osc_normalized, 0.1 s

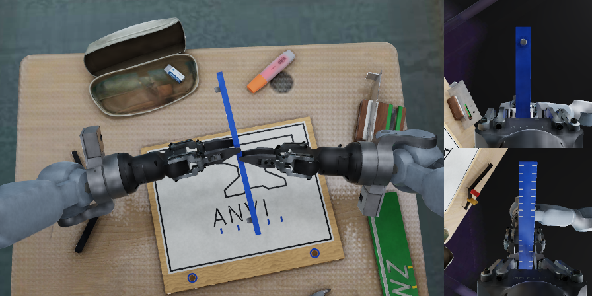R 420 -3 226, 8 99 9, -57 -2 82, 24. L 434 17 238, 18 -98 9, -58 -3 82, 43. Camera 110 50 1324, 28 -1 -96, -4 -100 0

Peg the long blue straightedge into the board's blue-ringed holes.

[0.000, 0.000, 0.000, 0.000, 0.000, 0.000, 0.76, -0.005, 0.061, -0.006, 0.000, 0.000, 0.000, 0.14]
